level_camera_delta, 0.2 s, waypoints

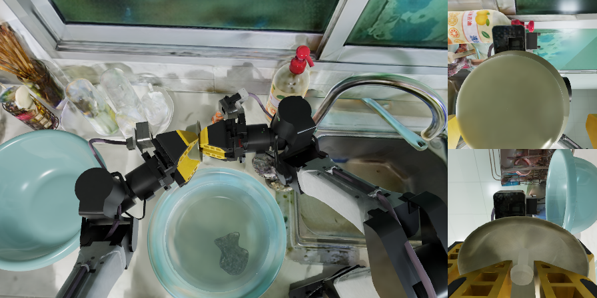R -42 521 221, -100 1 -9, 1 100 -1, 15. L -54 514 205, 81 0 59, 0 -100 0, 93. Camera 754, 1 93 37, 100 -1 0

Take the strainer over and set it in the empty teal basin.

R500500500500500500485 L513508517497497499501
